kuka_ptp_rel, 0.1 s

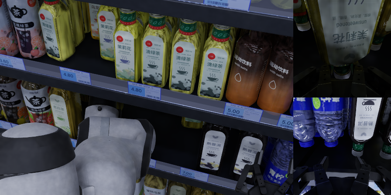R joints -102 43 39 -158 113 94 -68, 420 -417 154, 97 -6 24, 7 100 0, 56. L joints -90 74 56 -121 99 119 -55, 628 61 170, 89 24 40, -27 96 1, 34. Camera -116 -291 809, 68 21 -70, 30 -95 0

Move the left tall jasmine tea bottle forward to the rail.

R: GRIP(56.4)
L: PTP_REL {A1 -0.60, A2 -0.72, A3 -0.28, A4 -0.59, A5 -0.93, A6 -0.38, A7 1.05}
L: GRIP(0.0)
